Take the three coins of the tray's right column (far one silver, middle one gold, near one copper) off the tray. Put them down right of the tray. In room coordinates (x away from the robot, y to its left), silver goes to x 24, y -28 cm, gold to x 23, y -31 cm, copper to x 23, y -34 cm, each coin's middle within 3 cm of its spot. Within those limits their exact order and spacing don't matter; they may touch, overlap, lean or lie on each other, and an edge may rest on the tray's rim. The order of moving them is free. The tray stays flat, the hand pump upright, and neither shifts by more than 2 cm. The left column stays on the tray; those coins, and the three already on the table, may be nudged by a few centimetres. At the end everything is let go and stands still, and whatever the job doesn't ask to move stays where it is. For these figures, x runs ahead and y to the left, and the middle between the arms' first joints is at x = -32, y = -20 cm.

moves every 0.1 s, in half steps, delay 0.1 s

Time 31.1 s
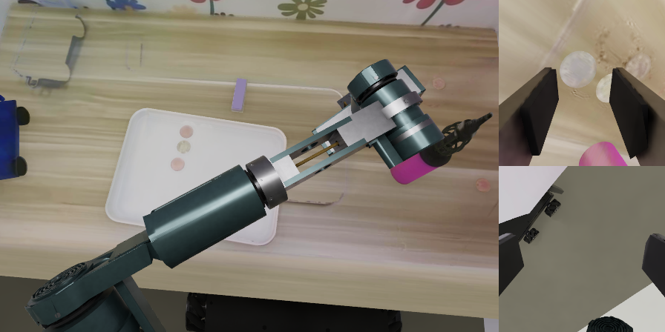C575 R653545248499600502577499564080e683548227 L548642305527595517580468550034e461573240

L494468500500500500510
L489456501500500500510
L482444500500500500518
L479438500500500500515
L475440502500500500520
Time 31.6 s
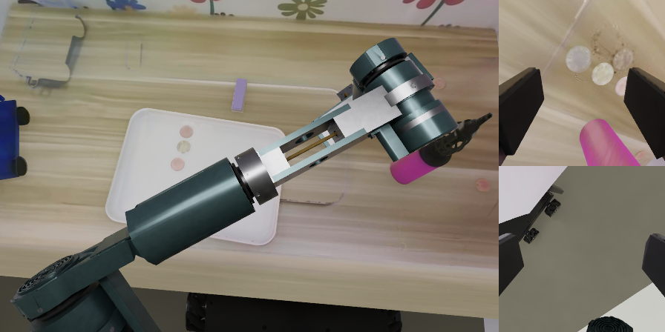C575 R653545248499600502577499564080e683548227 L546632304526595516581469550057e458573242

L472444502501498498515
L477458502501498498509
L483472501500500500505
L492486501e488490511
L499496502e493492508
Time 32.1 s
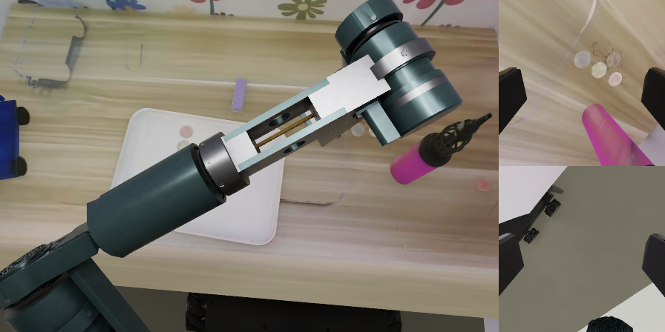C575 R653545248499600502577499564080e683548227 L540621304526595516580469551079e453572244

hold
hold
hold
hold
hold
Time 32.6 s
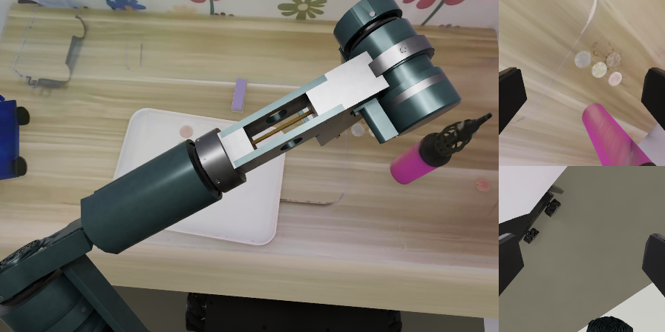C575 R653545248499600502577499564080e683548227 L540621304526595516580469551079e452571245

hold
hold
hold
hold
hold
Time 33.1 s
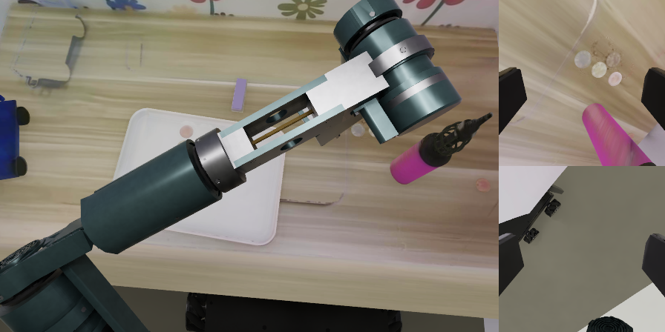C575 R653545248499600502577499564080e683548227 L540621304527595516580469551079e452571245

hold
hold
hold
hold
hold
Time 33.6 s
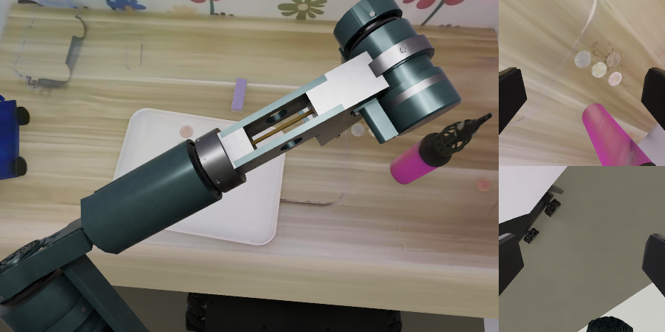C575 R653545248499600502577499564080e683548227 L540621304527595516580469551079e452571245

done
